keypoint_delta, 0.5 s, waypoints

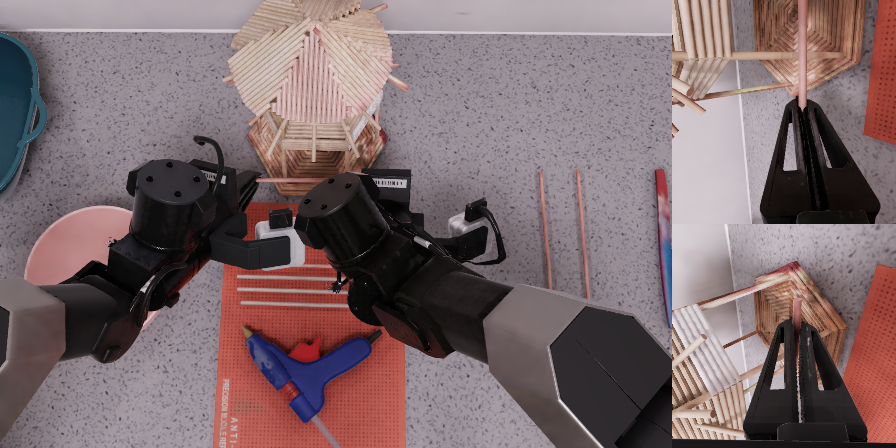R 63 775 285, 8 64 76, 0 76 -65, 3. L -78 779 289, 41 59 70, 0 76 -65, 3. Camera 857, 2 95 30, 100 -2 0

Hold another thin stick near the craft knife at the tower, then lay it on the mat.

R499465472500502497500495503 L499464474502498501502505496
